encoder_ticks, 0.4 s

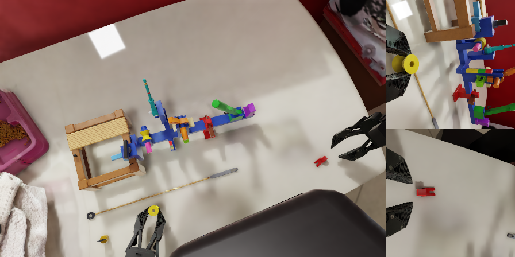R joints 0 -73 45 -62 3 -49 44, 159 -448 55, -14 48 -87, 96 27 -1, 31. L joints -12 49 -109 -75 24 -54 53, 177 152 44, 80 -47 -38, -50 -86 0, 24. Camera 168 29 942, 23 -8 -97, -33 -94 0
2051,1212,2565,1338,2080,1493,2551,31,1909,2603,804,1190,2320,1434,2650,24

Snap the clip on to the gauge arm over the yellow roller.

2033,1276,2571,1388,2132,1494,2535,31,1909,2604,803,1189,2319,1434,2651,0
